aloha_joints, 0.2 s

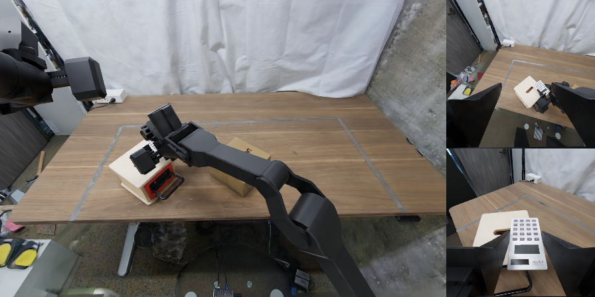R joints 47 136 121 -19 2 1, 451 233 166, 58 59 -56, 71 -70 0, 50. L joints 12 86 119 -73 0 -1, 350 326 410, 75 17 -64, 23 -97 2, 86. Camera 5 36 607, 70 -1 -72, -3 -100 -2
[0.215, 1.499, 2.070, -1.269, 0.000, -0.021, 1.00, 0.827, 2.369, 2.119, -0.339, 0.029, 0.016, 0.58]

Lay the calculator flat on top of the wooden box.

[0.209, 1.500, 2.070, -1.268, -0.007, -0.030, 1.00, 0.892, 2.489, 2.266, -0.379, 0.059, 0.041, 0.08]
